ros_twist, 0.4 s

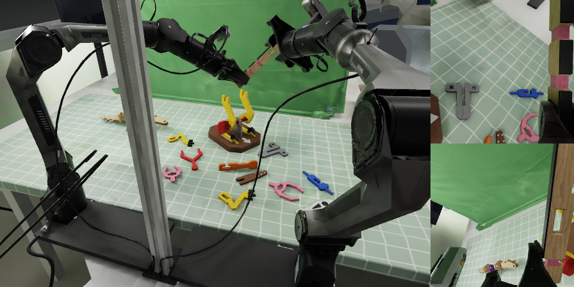R 319 -144 366, 78 53 -33, 14 -66 -74, 39. L 302 -71 289, 36 -80 -49, -77 -55 33, 8. Camera -390 -207 531, 81 25 -54, 29 -96 0

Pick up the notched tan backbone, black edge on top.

right_twist: {linear: {x: 0.000, y: 0.000, z: 0.000}, angular: {x: 0.00, y: 0.00, z: 0.00}}
right_gripper: {position: 0.039}
left_twist: {linear: {x: 0.001, y: -0.001, z: -0.001}, angular: {x: 0.00, y: 0.01, z: -0.01}}
left_gripper: {position: 0.000}
